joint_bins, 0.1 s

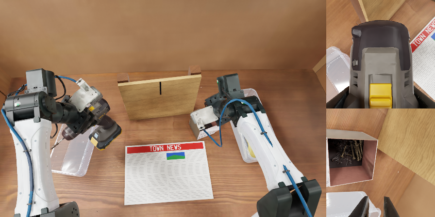R joints 11 99 91 -53 -5 -105, 422 -160 210, 44 17 -88, 78 41 47, 14. L joints 9 99 115 -87 23 51, 361 245 310, 36 -35 -87, -70 -71 -1, 53. Camera 45 21 933, 47 -1 -88, -3 -100 -1

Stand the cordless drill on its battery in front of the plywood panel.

128 128 128 128 128 128 39 115 129 126 128 129 134 33
